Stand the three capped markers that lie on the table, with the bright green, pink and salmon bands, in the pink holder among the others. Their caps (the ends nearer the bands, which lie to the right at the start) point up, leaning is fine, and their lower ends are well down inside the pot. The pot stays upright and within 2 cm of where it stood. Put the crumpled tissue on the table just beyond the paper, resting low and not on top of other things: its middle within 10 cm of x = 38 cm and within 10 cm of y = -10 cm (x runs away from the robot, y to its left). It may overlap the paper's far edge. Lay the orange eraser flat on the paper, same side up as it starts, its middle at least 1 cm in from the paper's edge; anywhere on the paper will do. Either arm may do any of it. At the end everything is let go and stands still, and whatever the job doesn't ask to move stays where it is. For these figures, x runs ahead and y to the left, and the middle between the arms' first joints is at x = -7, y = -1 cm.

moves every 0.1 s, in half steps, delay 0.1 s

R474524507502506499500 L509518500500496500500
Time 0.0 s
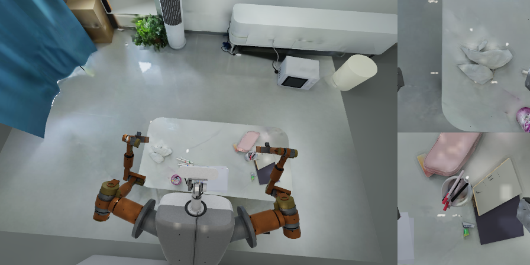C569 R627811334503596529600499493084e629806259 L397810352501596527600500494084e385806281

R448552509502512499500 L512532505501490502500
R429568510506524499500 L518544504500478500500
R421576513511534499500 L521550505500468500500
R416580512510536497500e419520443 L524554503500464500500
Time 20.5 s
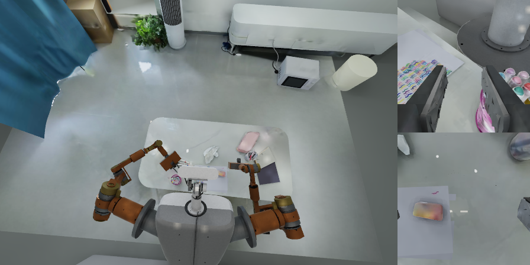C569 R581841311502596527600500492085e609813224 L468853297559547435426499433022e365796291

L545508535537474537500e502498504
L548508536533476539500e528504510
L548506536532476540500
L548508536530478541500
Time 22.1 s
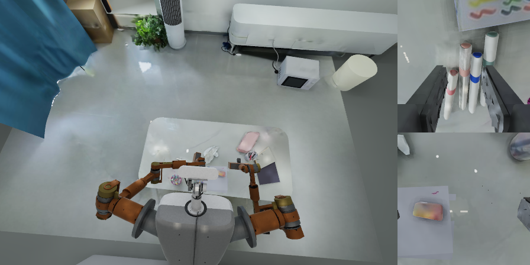C569 R581841311502596527600500492085e609813224 L492883317475597504484499401022e431793295

L498506501
L500500500
hold
L502514499498504501500
L502528499498506501500
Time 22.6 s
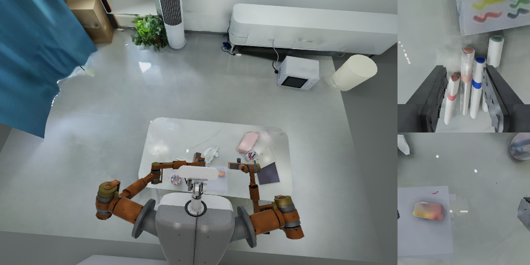C569 R581841311502596527600500492085e609813224 L492885317475597504483500401022e432793294

L502528499500504500500
L501528497500504500500
L501522497
L502516499
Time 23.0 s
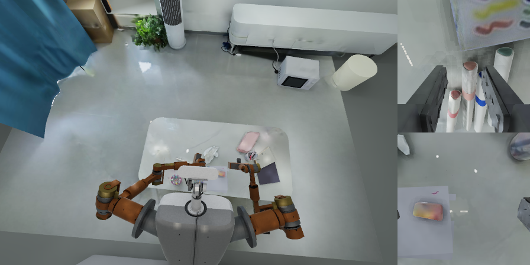C569 R581841311502596527600500492085e609813224 L492891317474597504480499402022e435793292

L500516500
L499514498
L497512499
L496510500e497496511
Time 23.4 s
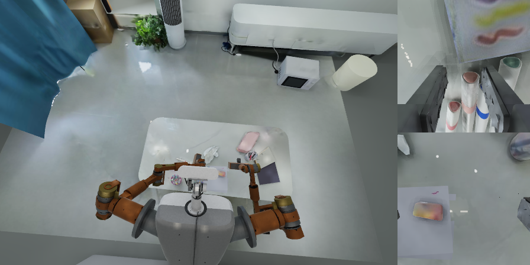C569 R581841311502596527600500492085e609813224 L492894317474597504480499402022e436793291

L497504499e497496511
hold
hold
hold
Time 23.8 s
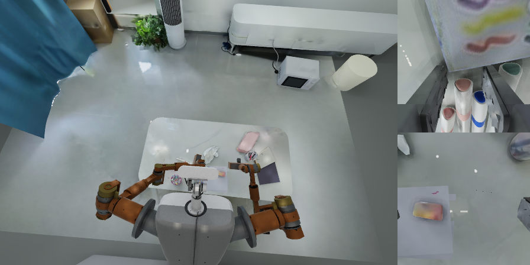C569 R581841311502596527600500492085e609813224 L492895316475597504480499402022e436793292

L500500500500500500484
L500500500500500500484
L500500500500500500495
L500500500500500500495
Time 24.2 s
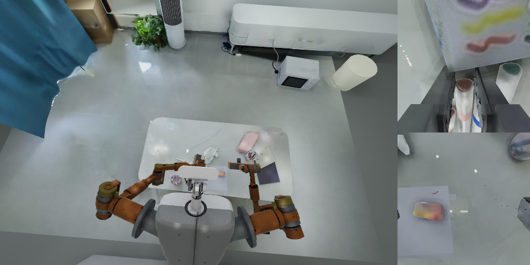C569 R581841311502596527600500492085e609813224 L492895316475597504480499402012e436793292

L500500500500500500495
hold
L495482503
L491462505
L487432496499504494490
L484408486497510486490
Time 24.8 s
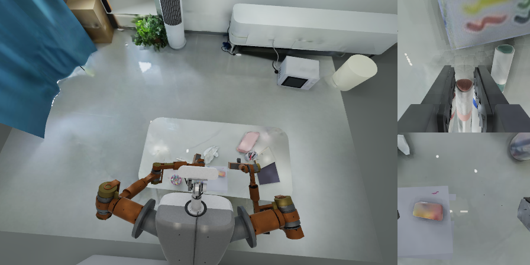C569 R581841311502596527600500492085e609813224 L491889316476597504479499402012e431793295

L474398480494516480490
L468392473492520475490
L454398467492520475490
L440406461492520475490
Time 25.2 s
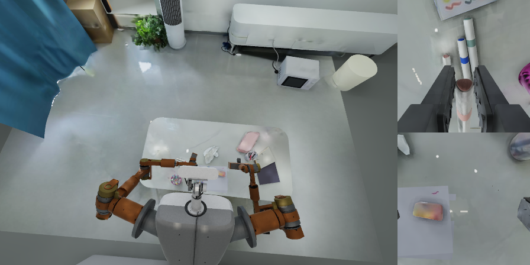C569 R581841311502596527600500492085e609813224 L488869312490599502468499405012e412795301

L423422454490520476490
L412434451488520477490e366504474
L405450450485520476490e358498460
L398460446484520477490
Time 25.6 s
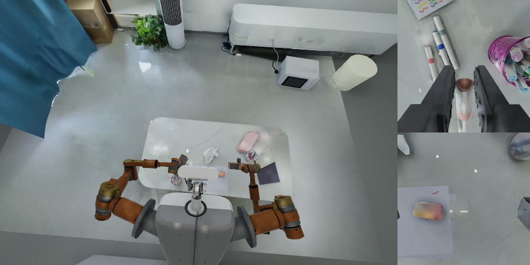C569 R581841311502596527600500492085e609813224 L473850303509599495453500412012e384795300

L406468452487516484490
L416478460492510488490
L452490480495504494490e442490465
L484500495e488504481
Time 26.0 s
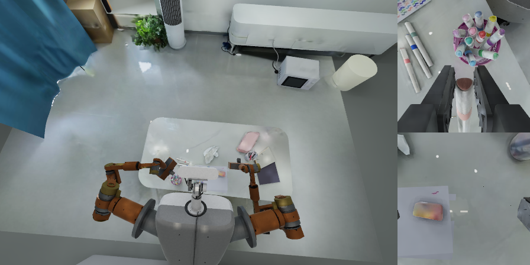C569 R581841311502596527600500492085e609813224 L452843292522596483442499419012e356790292

hold
hold
hold
L509486482496500488490
L516472465493500477490
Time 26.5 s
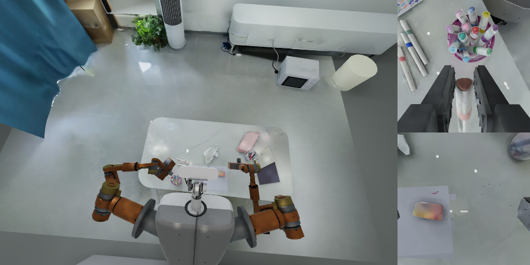C569 R581841311502596527600500492085e609813224 L452842291524595482442499419012e352790289

L509462457488502463490
L502454456484502452490e407474419
L492460454483504450490e403466408
L491468451483506450490
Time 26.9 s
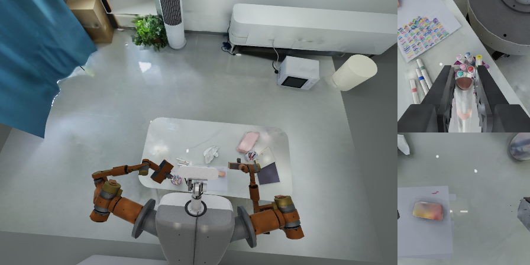C569 R581841311502596527600500492085e609813224 L454834284547584474441508420012e341787279

L485476454482506451490
L482484455481508449490
L491496460484506461490
L501504462488504472490e502514447
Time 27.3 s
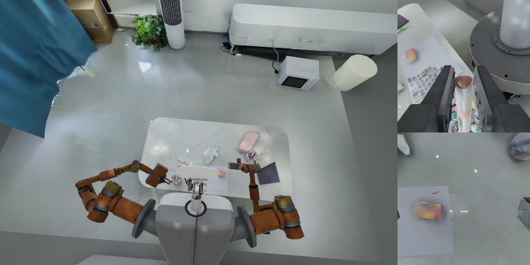C569 R581841311502596527600500492085e609813224 L452828272575553460442523422012e324778264

L502502477493504486490e509516464
L501500493
hold
hold
